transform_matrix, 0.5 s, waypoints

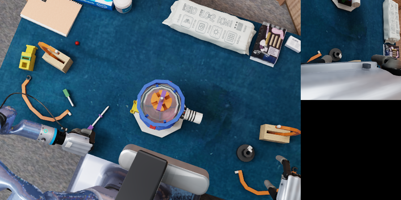R 307 -385 284, 39 52 -76, 88 2 47, 73, tips -23 61 137, -29 151 136, -29 84 76, -47 87 73, -63 88 64. L 211 242 33, 31 12 -94, -26 -95 -20, 32, tips 33 81 134, 38 132 132, 36 85 76, 53 87 71, 71 91 66. Camera 214 -22 1363, 16 6 -99, 35 -94 0
right matrix: -0.255 0.884 0.393 0.307 0.856 0.017 0.517 -0.385 0.450 0.468 -0.761 0.284; gripper: 0.073; thumb: -0.023 0.061 0.137; index: -0.029 0.151 0.136; middle: -0.029 0.084 0.076; ring: -0.047 0.087 0.073; little: -0.063 0.088 0.064
left matrix: 0.916 -0.256 0.310 0.211 -0.304 -0.945 0.118 0.242 0.262 -0.203 -0.943 0.033; gripper: 0.032; thumb: 0.033 0.081 0.134; index: 0.038 0.132 0.132; middle: 0.036 0.085 0.076; ring: 0.053 0.087 0.071; little: 0.071 0.091 0.066

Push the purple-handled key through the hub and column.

right matrix: -0.254 0.884 0.392 0.308 0.855 0.016 0.518 -0.384 0.452 0.467 -0.760 0.284; gripper: 0.080
left matrix: 0.915 -0.260 0.307 0.214 -0.308 -0.944 0.119 0.244 0.259 -0.203 -0.944 0.019; gripper: 0.029
